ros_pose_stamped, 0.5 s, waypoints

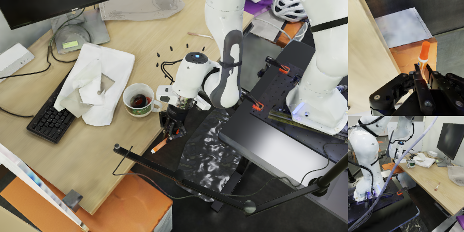R 342 394 60, 1 46 -89, -97 23 11, 15. Camera -9 835 1183, 30 -41 -86, -81 -59 0
pose: {position: {x: 0.3423, y: 0.3936, z: 0.0604}, orientation: {x: -0.594, y: 0.769, z: 0.185, w: 0.147}}
gripper: {position: 0.0153}

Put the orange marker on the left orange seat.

pose: {position: {x: 0.2996, y: 0.5480, z: -0.0854}, orientation: {x: -0.643, y: 0.728, z: 0.170, w: 0.169}}
gripper: {position: 0.0001}
